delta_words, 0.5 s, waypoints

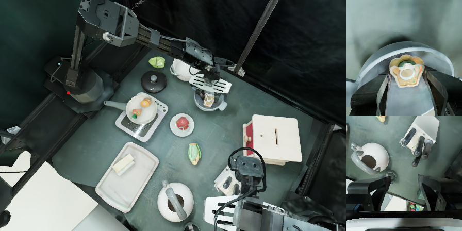R 134 503 -62, 1 100 0, 99 -1 -15, 47. L 151 706 331, 20 98 -9, 88 -22 -41, 41. Camera 730, 0 94 35, 100 0 0

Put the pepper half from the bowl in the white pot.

R tipaway 0 close 1 L right 3 up 33 near 1 tipleft 1 close 41
